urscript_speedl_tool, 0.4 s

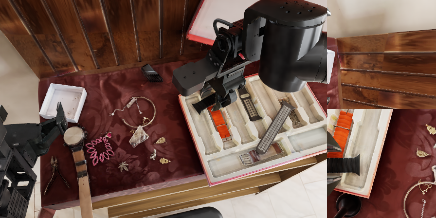R 116 598 311, -11 99 -7, -51 1 86, 38. L -263 505 256, -6 27 96, 100 0 6, 107. Camera 627, 0 90 43, 100 0 0

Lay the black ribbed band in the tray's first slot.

speedl(in_tool([-0.002, 0.004, 0.002, -0.01, -0.01, 0.00]), a=5) # right
rq_move(241) # right
speedl(in_tool([0.000, 0.000, 0.000, 0.00, 0.00, 0.00]), a=5) # left
rq_move(0) # left
